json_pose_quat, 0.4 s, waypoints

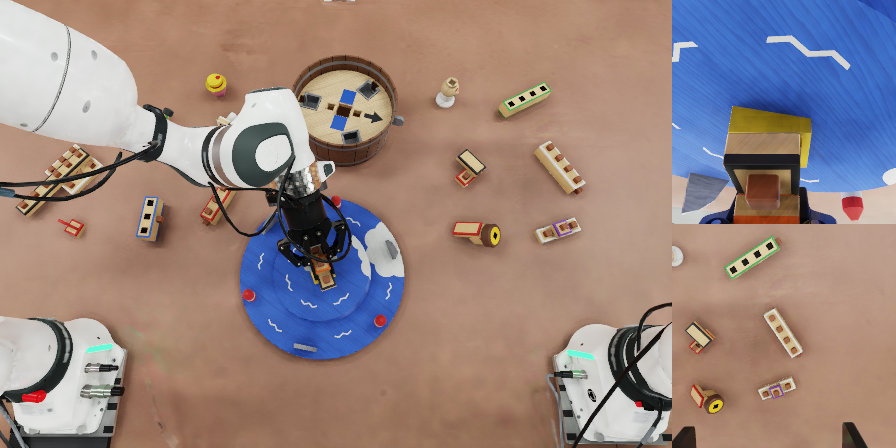R 495 -527 495, -15 3 -99, -3 -100 -3, 88. L 163 32 86, -67 -25 -70, 34 -94 0, 32. Camera 0 1 849, 32 1 -95, 1 -100 0
{"right": {"position": [0.495, -0.527, 0.495], "rotation": [0.016, -0.997, 0.016, 0.074], "gripper": 0.088}, "left": {"position": [0.163, 0.032, 0.086], "rotation": [0.068, 0.908, 0.161, -0.380], "gripper": 0.032}}

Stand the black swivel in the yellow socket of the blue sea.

{"left": {"position": [0.163, 0.031, 0.079], "rotation": [0.067, 0.909, 0.160, -0.379], "gripper": 0.000}}
